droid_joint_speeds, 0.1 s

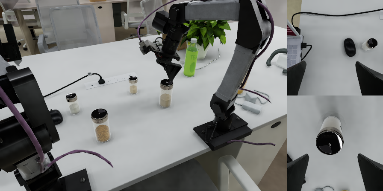R joints 20 83 73 -69 -15 -51, 242 -204 164, 9 31 -95, 95 -30 -1, 86. L joints 16 58 74 -51 13 9, 273 356 312, 83 1 -56, 2 -100 0, 87. Camera -368 195 560, 74 -35 -58, -43 -90 -1

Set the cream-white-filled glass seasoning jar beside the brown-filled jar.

[-0.04, 0.00, 0.01, -0.01, -0.01, -0.01, 0.00, 0.00, 0.00, 0.00, 0.00, 0.00, 0.00, 0.00]
